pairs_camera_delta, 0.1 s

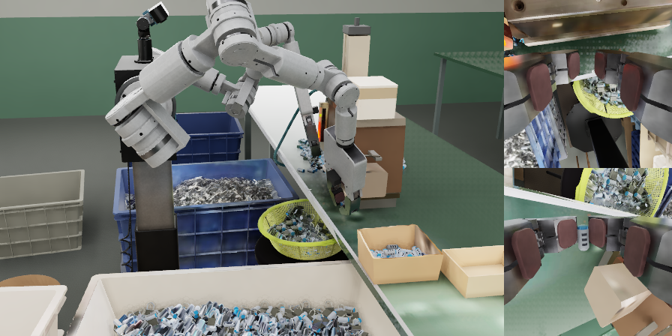R 273 116 1677, 9 65 75, -40 -67 63, 17. L 233 -52 2008, 25 95 19, -5 21 -98, 33. Camera 769, 0 -94 -34

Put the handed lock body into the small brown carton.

R: position x=+39 y=+0 z=-128 rotation rx=-10.3 ry=+10.1 rz=-1.6 grip=-1 | L: rotation rx=+0.1 ry=-0.1 rz=+0.1 grip=+7
